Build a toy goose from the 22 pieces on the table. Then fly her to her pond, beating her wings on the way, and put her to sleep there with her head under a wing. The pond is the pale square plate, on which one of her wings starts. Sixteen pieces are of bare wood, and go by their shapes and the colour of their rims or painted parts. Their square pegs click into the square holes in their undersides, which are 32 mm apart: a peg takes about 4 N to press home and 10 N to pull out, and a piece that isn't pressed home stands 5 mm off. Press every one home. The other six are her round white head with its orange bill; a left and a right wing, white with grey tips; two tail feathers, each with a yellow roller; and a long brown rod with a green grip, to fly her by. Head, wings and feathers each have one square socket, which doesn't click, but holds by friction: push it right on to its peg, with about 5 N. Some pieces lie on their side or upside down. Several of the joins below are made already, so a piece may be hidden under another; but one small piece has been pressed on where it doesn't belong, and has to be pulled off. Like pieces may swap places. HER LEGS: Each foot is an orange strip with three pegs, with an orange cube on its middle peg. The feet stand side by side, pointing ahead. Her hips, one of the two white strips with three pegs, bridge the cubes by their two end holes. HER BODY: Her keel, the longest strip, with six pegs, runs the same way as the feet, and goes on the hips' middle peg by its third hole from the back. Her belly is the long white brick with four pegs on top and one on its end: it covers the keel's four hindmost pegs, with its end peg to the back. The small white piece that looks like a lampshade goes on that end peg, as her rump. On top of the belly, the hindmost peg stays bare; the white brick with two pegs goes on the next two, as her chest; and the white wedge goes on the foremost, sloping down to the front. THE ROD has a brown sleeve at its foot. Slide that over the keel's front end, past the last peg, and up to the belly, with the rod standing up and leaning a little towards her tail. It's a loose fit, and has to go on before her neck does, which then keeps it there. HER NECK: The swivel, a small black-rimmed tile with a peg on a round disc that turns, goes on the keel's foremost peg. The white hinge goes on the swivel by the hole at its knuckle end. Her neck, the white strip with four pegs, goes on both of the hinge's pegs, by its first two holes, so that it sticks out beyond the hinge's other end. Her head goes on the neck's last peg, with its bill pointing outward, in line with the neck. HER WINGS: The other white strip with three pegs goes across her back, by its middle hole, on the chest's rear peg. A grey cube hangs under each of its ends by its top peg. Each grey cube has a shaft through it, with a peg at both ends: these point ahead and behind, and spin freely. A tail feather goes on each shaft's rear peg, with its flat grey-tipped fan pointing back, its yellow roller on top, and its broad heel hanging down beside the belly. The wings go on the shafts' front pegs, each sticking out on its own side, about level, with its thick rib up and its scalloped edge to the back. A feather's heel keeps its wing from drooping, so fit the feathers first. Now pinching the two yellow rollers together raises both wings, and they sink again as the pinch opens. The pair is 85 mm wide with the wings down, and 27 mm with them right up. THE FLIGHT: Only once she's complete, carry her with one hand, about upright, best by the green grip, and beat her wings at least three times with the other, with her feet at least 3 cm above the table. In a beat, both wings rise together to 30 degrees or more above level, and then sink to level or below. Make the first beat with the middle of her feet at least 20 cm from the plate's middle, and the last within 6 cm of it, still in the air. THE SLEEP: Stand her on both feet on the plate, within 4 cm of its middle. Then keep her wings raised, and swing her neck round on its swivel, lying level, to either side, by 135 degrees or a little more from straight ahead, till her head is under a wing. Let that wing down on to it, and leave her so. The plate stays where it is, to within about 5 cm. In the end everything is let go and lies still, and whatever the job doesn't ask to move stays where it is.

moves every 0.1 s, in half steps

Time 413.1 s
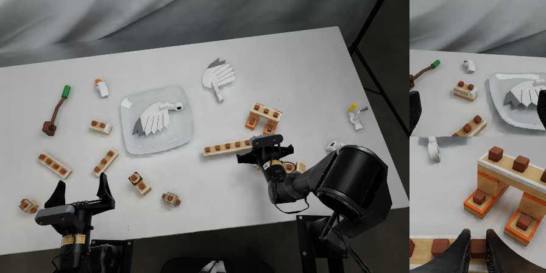C566 R528696330488554584599499514013 L414661290486517598599496515100

R497510506510498501490
R493512505506498503490
R493510505506498505490
R493508505506498505490
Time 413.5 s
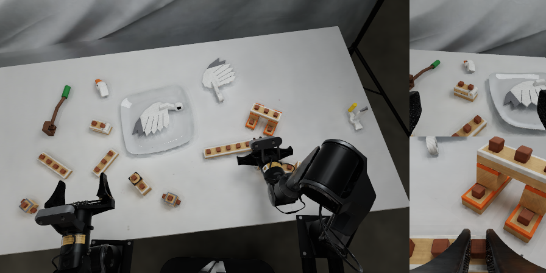C566 R528700330488553584599498515013 L414661290486517598599496515100

R493508505506498505490
R493508505504500504490
R496510502
R496510500
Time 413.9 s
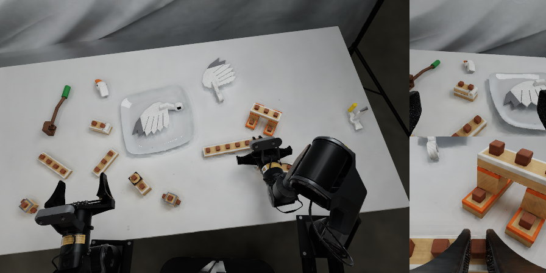C566 R528700331488549586599499515013 L414661290486517598599496515100

R496510498
R496510498
R496510498
R496510498
R496510498
R496510498
R496510498
R498504498498500500490 L512492503493508509460
